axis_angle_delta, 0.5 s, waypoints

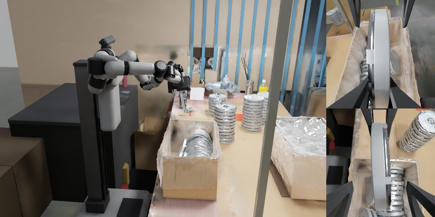R 422 -161 429, 13 70 -70, 98 -1 17, 69. L 429 -70 400, 7 -90 -43, -98 0 -18, 21. Camera 467 -1694 889, -9 94 -34, 100 9 0

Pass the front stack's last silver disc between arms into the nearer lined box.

right position: 0.0 0.0 0.0; gripper: 2.9
left position: 0.0 -0.2 0.0; rotation: -0.76 0.21 -0.62 0.2; gripper: 0.0
